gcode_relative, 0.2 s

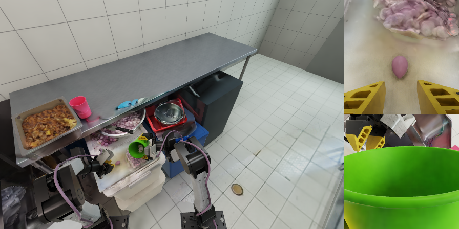R 346 83 141, 5 100 -5, 57 1 82, 90. L 286 256 63, 48 -51 -72, -73 -68 0, 31. Camera -127 -69 877, 70 -4 -71, -5 -100 1

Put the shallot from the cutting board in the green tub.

T1 G91 G1 X0.0 Y0.0 Z0.0 A0.0 B0.0 C0.0 S48.8
T2 G91 G1 X0.2 Y-0.5 Z-0.1 A0.0 B0.0 C0.0 S32.1
